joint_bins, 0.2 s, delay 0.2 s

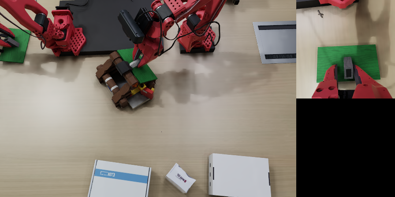R joints 97 28 -3 89 -88, -28 -359 28, 6 41 -91, 99 -12 1, 28. L joints 65 -33 51 46 -82, 79 15 71, 21 -39 -90, 85 52 -3, 15. Camera 408 37 641, -36 1 -93, 4 100 -1

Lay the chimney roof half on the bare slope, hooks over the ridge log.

128 127 131 126 128 1 129 128 129 126 128 67
